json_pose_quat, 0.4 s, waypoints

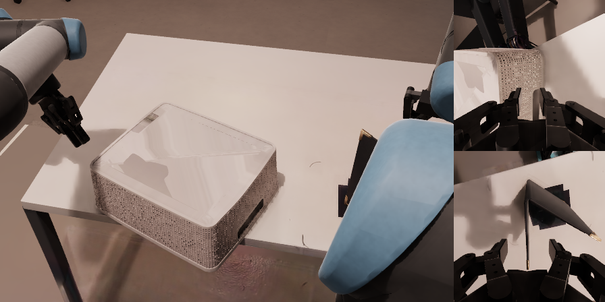R 675 -251 265, 25 -5 -97, 20 98 0, 55. L 655 460 133, -21 -61 -77, 25 72 -64, 25. Camera -61 -50 811, 73 18 -66, 24 -97 0
{"right": {"position": [0.675, -0.251, 0.265], "rotation": [0.127, 0.099, 0.987, -0.011], "gripper": 0.055}, "left": {"position": [0.655, 0.460, 0.133], "rotation": [0.058, -0.156, -0.926, 0.338], "gripper": 0.025}}

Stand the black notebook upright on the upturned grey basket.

{"right": {"position": [0.687, -0.256, 0.222], "rotation": [0.128, 0.094, 0.987, -0.010], "gripper": 0.042}, "left": {"position": [0.655, 0.461, 0.133]}}
